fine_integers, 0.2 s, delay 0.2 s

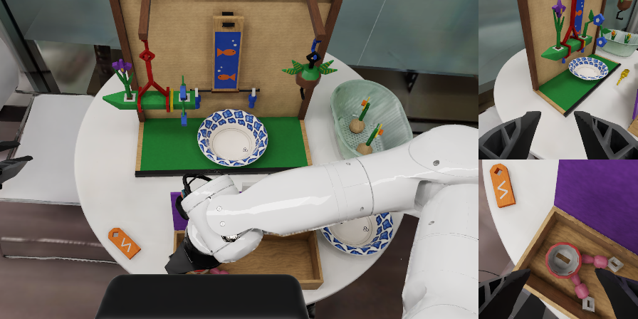R 260 15 114, 25 15 -96, 52 -86 0, 59. L 387 312 271, 63 -61 -47, -69 -72 0, 30. Camera 3 -3 847, 53 -8 -84, -6 -100 6
25962,1488,11383,-29212,-8128,-4419,5928,38694,31246,27056,22324,-8950,13362,3015

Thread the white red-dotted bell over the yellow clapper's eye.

25502,1273,9944,-29438,-7847,-4052,5958,38698,31240,27076,22323,-8942,13367,3046
